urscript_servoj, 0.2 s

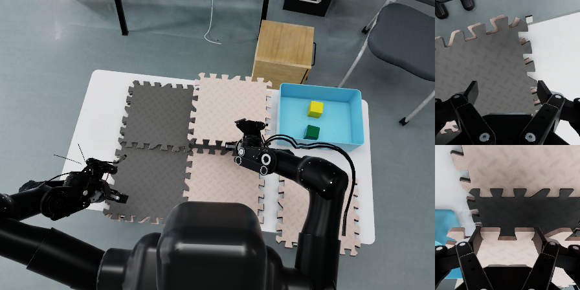R joints 98 -8 -28 74 -15 9 -44, 460 -86 125, 42 1 -91, -3 100 0, 72. L joints -127 70 75 -121 60 -25 17, 238 351 122, 17 -4 -98, 25 97 0, 84. Camera 31 -15 1219, 36 2 -93, 11 -99 2
servoj([1.7147, -0.1376, -0.4886, 1.2872, -0.2662, 0.1601, -0.7621]) # right
rq_move(46) # right
servoj([-2.2148, 1.2225, 1.3167, -2.1085, 1.0499, -0.4344, 0.2938]) # left
rq_move(13) # left

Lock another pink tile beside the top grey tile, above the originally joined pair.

servoj([1.6769, -0.0394, -0.6247, 1.2064, -0.2194, 0.1116, -0.6452]) # right
rq_move(82) # right
rq_move(10) # left
